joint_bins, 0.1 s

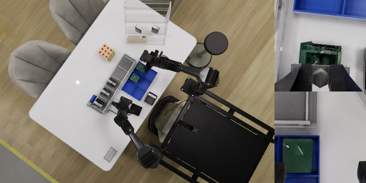R joints 12 97 -80 -10 46 17, 420 -223 165, 47 -2 -88, 5 -100 6, 69. L joints -21 111 -86 -14 56 68, 391 111 111, 22 -29 -93, -97 -12 -20, 14. Camera 326 31 1187, 3 -4 -100, -83 -56 0

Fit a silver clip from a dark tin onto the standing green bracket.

128 128 128 128 128 128 200 128 129 130 127 126 130 0
